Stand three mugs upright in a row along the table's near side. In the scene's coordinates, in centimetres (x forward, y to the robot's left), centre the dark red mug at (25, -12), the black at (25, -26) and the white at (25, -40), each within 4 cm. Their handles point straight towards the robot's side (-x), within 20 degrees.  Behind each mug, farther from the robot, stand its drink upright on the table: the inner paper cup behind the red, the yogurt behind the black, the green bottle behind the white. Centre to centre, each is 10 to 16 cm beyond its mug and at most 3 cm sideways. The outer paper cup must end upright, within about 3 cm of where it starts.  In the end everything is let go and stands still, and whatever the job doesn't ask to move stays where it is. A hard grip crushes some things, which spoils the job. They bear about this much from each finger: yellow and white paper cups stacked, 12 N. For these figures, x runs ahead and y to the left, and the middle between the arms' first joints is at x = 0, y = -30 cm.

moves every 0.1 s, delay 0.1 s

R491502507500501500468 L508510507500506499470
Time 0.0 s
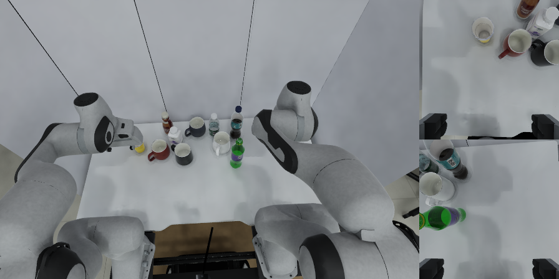C558 R562702371497600502600503499079e566619254 L410703362501600498600499507078e414620247

R481505513500502500470 L516521515500512498470
R481505513499502500486 L516522514500511498485
R474509517498502501508 L521531518498513498507
R470512521498503502500 L524537520498516497500
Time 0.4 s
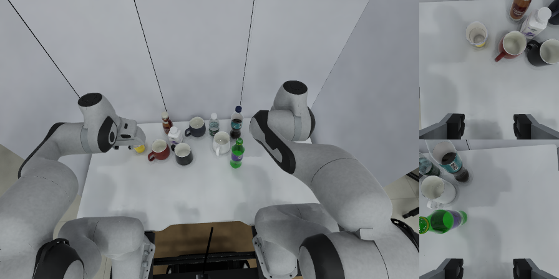C558 R559702373498600504600502499045e566618255 L412705365501600500600499498046e413619250

R475511519498503502500 L520532517498513497500
R472514521497503502500 L523534519497514496500
R470515523497503502500 L524535521497516496500
R475513519497503502500 L520528518498513496500
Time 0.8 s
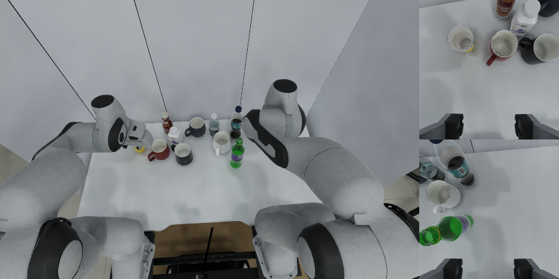C558 R553704377498600504600502497046e565616261 L418713370502600499599498484047e412616259

R472515521497503502500 L522530522498514496500
R470517522497504503500 L524532524498515496500
R475515519497503503500 L520527521498513496500
R472517520497503502500 L521531523497514496500
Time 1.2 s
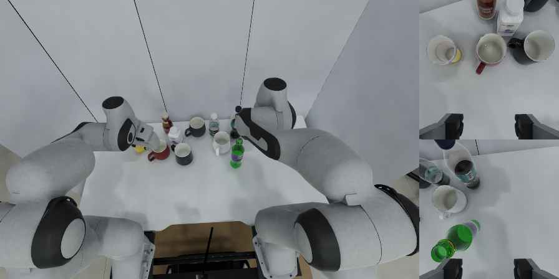C558 R546706381497600504600503495046e564614268 L424720374504600499595496470047e412614270

R470519522497504502500 L523534525497515496500
R474517518498503502500 L518528522497512497500
R471520520497503502500 L521532523497514497500
R469522521497504503500 L523534525497515497500
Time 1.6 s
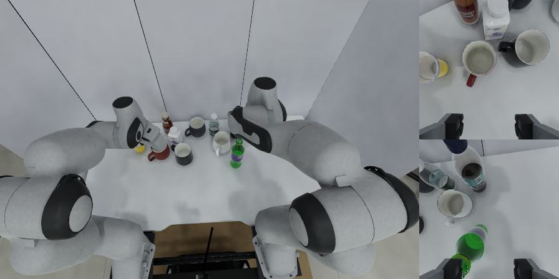C558 R539710386497600504600503493046e563612276 L429727380506600497590494457047e413613282

R474519518498504503500 L519529521498513497500
R470523521498504503500 L521532523497513497500
R467526523497504502500 L523535525497515497500
R464528524497504502500 L524536526497516496500
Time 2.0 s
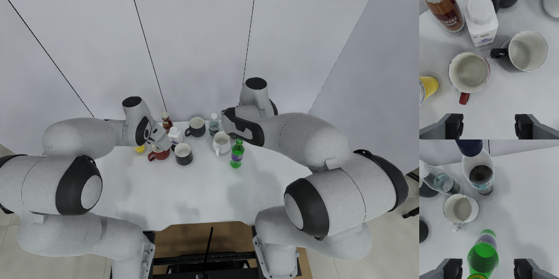C558 R533714390496600504599504490046e561611284 L434735385507600495583492444047e415614293

R462532526497504502500 L520530522498512497500
R461535527497504503500 L514524516498508498500
R462537528497504502500 L510516511498505498500
R463539528497504502500 L507510507499503498500
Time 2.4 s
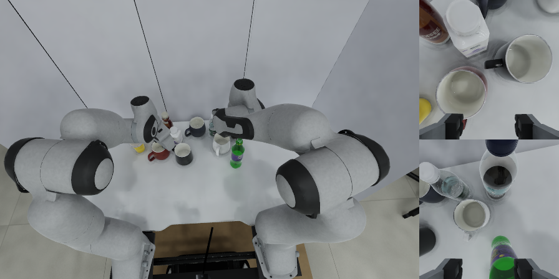C558 R523721396495600503599506487046e559612296 L439742390508599492575489435047e418616304

R464540528498504501500 L506506504
R466539527498503501500 L505505502
R474532522 L505505502
R477528519498502500500 L505505502
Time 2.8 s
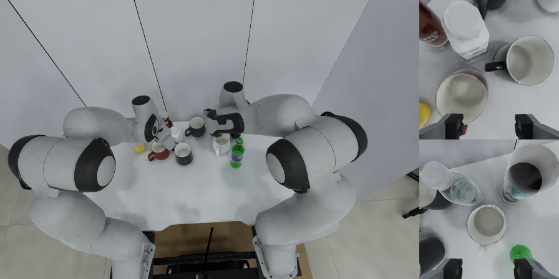C558 R513731402492600502598508483046e556615310 L439742391508599492574489434047e418617305

R480525517 L505505502
R482522515 L504505502
R483521513500501499500 L503505502
R485519512 L502504502
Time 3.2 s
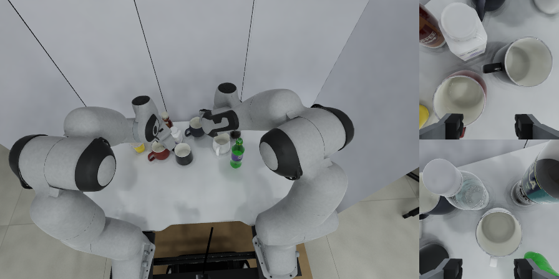C558 R508736405492600502598508481046e554618318 L440743391509599492574488434047e419617306

R487517510 L501502501
R489516509499501499500
R490515509
R491514508
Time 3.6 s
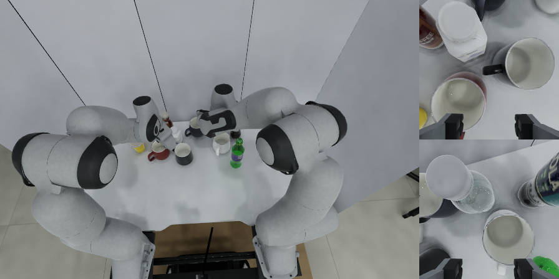C558 R505739407492600502598508481046e552619322 L440744392509599492574488434047e419617307

R492513508
R492513507
R494512506
R495510505
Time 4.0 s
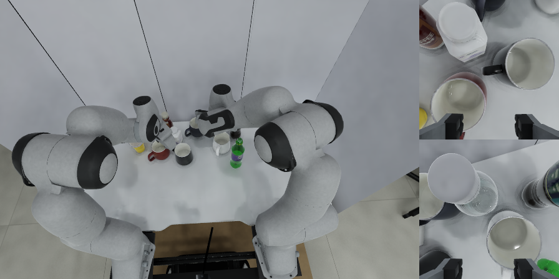C558 R503741408492600501598508480046e552621324 L440744392509599492574488434047e419617307

R496509504
R497508504
R497508504
R497508503
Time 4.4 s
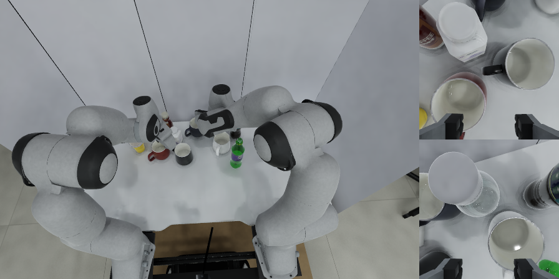C558 R503742409492600501598508480046e551621325 L440744392509599492574488434047e419617307

R497507503
R498505502
R500503502
hold
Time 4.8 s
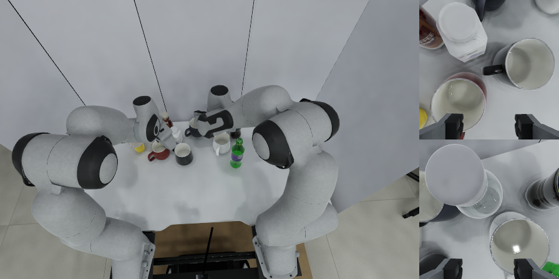C558 R502744409493600501598507480046e551622327 L440744392509599492574488434047e419617307

R501499501
R501498500
R500498499
R500498498
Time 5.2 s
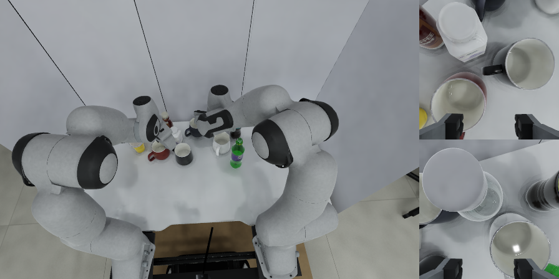C558 R502744410493600501598507480046e551622327 L440744392509599492574488434047e419617307

R501499498
R501499498
R501499499
R501499499
R501499498 L499501498
R498512500 L498506497500508500500
R495526503 L497512497500515500500
R495536503 L496518497500520501500
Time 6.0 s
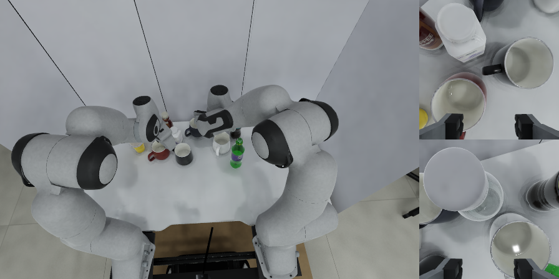C558 R502744410493600501598507480046e550623328 L440744391509599492571488431047e419617307

R496544502 L496524499500521501500
R498542501 L497532502500516501500
R499537500 L498541505500511502500
R500526500 L498544505500506502500
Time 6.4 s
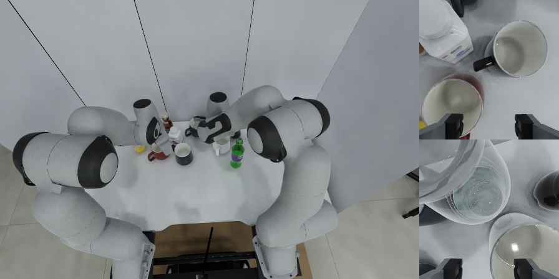C558 R501755409493600501598507480046e548626333 L440748389508599490557487419047e419618309

R499518500 L498544504500503502500
R499510501 L498537503
R499505502 L498529502
R499503502 L499520503
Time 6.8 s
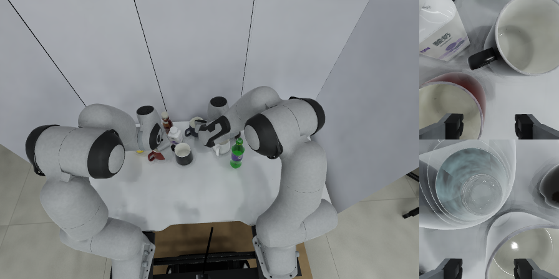C558 R502760408493600501598507480046e548629336 L439757388507599490555488417047e421621315

R499503502 L499513504
R499503502 L500510505
R499503502 L499509506
R499503502 L499509505
R499503502 L499509505
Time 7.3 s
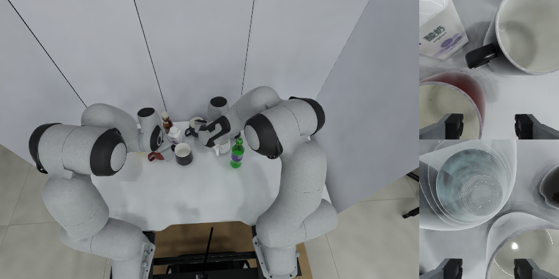C558 R502760409493600501598507480046e548629336 L439759388507599490555488417047e421622317

R499503501 L499509505
R499502501 L500508504
R499501502500501500460 L500505504499501500460
R499500502500501500460 L501502505499501500460
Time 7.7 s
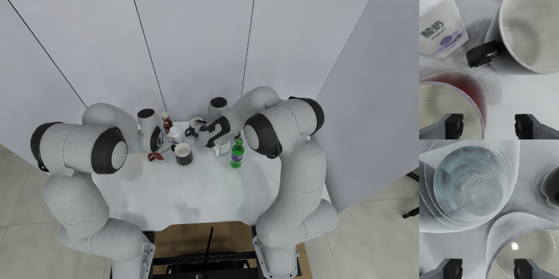C558 R502761409493600501598507480039e547629337 L439761388507599490555488417039e421622318

R500499501500501500468 L501500505500501500468
R500499500500500500490 L501498503500500500490
R500499500500500500494 L501498501500500500494
R500499500500500500494 L500498500500500500494
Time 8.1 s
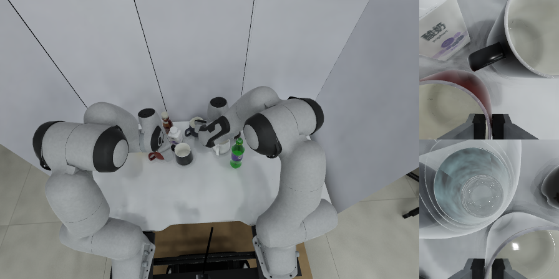C558 R501761409493600501598507479006e547630337 L439761389507599490554488417005e421623320

R500499500500500500494 L500498500500500500494
R500496499 L499495500
R500492498 L498491500
R499480496 L496479501
R499468494 L494467501
R499468494 L495467500
R499470493 L495470498
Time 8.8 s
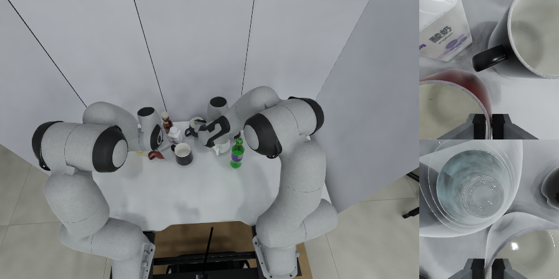C558 R501760409493600501598507479006e547629337 L439760390507599489555487417005e421623319

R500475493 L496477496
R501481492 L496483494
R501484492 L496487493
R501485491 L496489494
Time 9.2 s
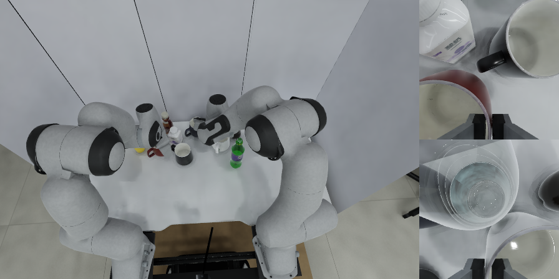C558 R501756410493600502598507480006e548628335 L438756391507599490554487417005e420621316

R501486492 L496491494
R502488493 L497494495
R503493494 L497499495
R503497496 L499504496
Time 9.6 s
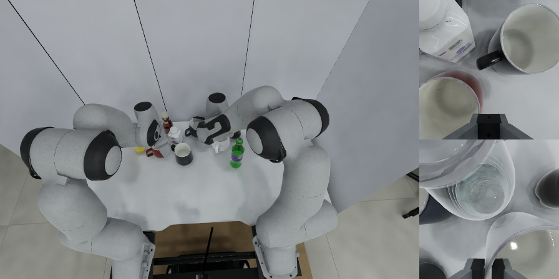C558 R500753408493600502598507479006e548626332 L438752390507599491554488416000e419620313

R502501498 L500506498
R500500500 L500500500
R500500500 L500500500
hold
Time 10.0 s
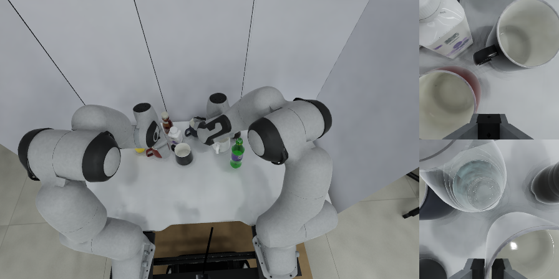C558 R501752407493600501597507479006e549625331 L437752389507599490554488417000e419619312

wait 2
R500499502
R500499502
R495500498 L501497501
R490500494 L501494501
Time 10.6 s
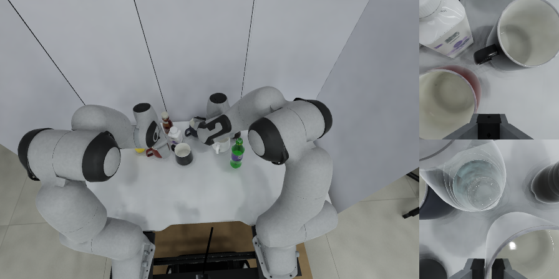C558 R501752407493600501597507479006e549625330 L437752389507599490554488417000e419619311

R481500486 L495482495501494501500
R473500478 L489469490502488501500
R471500476 L487464487503486502500
R470500473 L483460481504483502500
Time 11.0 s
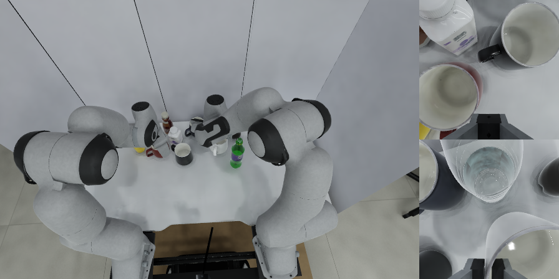C558 R497752403493600500598507480006e548624330 L435748388506599491560489421000e418618308

R472500472 L480459477505480503500
R475500470 L478460474504477503500
R478500468 L476460473504476504500
R481500463502499499494 L476462475504477504540
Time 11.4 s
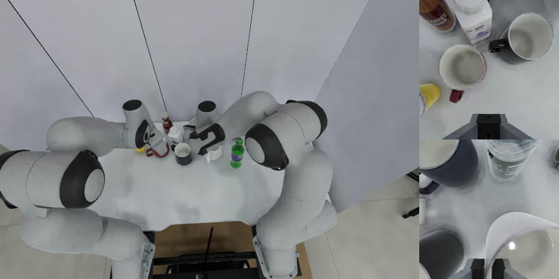C558 R489752394493600500598507481006e546623327 L430737383504600496576494435000e415614293

R484499458502497499494 L477464477504479504540
R488499464502496499494 L482472482503484503539
R493498465502494499494 L491484489502491501517
R497498466502493500494 L498495496501498500500
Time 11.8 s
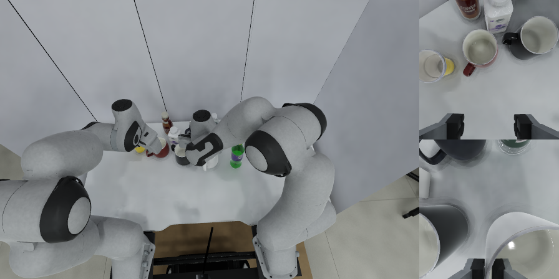C558 R485753382493600499599507485006e544621322 L424727377501600499588499452046e412613278

R501499465502491500494 L508509506500507499500
R504499463502489500494 L515519515498513498500
R508499462502489500494 L522528524497520497500
R511498463502489501494 L528535532496524495500
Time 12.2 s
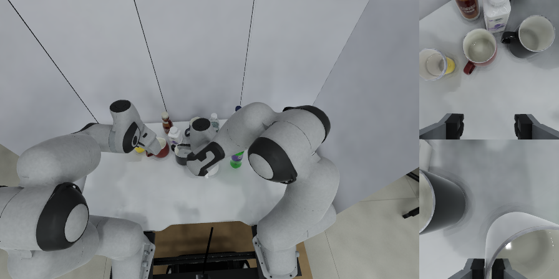C558 R486753372494600498600506494006e545619317 L424727376501600500585499448046e412613277

R514497464502489501494 L532540539495526494500
R517496466502490501494 L533543542494526493500
R522496466503490501494 L531542542494525494500
R524495468503490501494 L528539540494522494500
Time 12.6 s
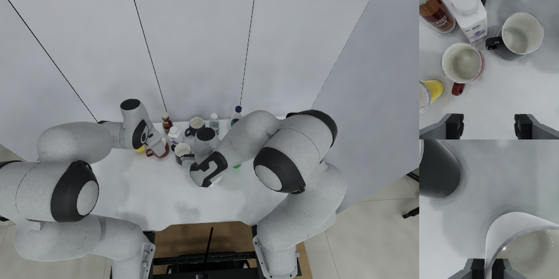C558 R490754361494600497600506505006e547616310 L431735382503600495569495428046e415613290

R523495472503491500494 L525533535495518495500
R519499478503492500494 L519524527497512495500
R514502485503494501494 L515516520498507496500
R508503491503496501494 L512510514499504496500
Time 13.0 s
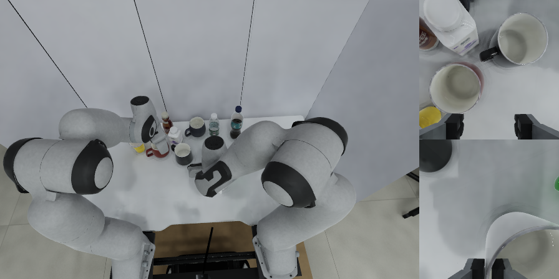C558 R498754352494600497599506513006e549614303 L435742389503599490557490418046e418616304

R502506496502497501494 L510506510500502496500
R498507499 L509506509500502496500
R495508501 L509506508499502496500
R493510502 L508506508499501497500
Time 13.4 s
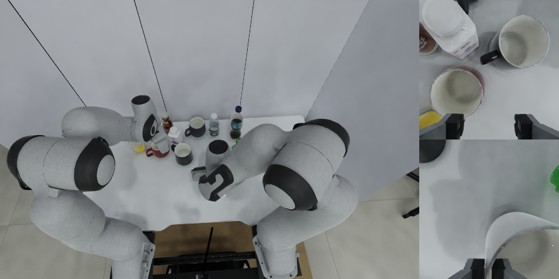C558 R501756350495600498599506515006e549614302 L436743391504599490555489417046e418617306

R492510502 L506506507
R492513503 L503506505
R492515503 L501503503
R492514503
